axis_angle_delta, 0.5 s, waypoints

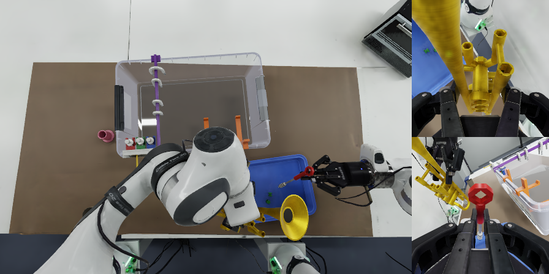R 420 -320 265, -7 97 -22, 90 -3 -43, 12. L 307 -117 303, -56 -31 -77, -77 52 36, 57. Camera 460 4 891, 13 -1 -99, 1 -100 1

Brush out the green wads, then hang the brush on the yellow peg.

right position: 0.1 -0.1 0.1; rotation: 0.34 0.94 0.11 0.3; gripper: 0.0
left position: -0.6 -2.2 -2.8; rotation: -0.16 -0.52 -0.84 37.7; gripper: 1.6
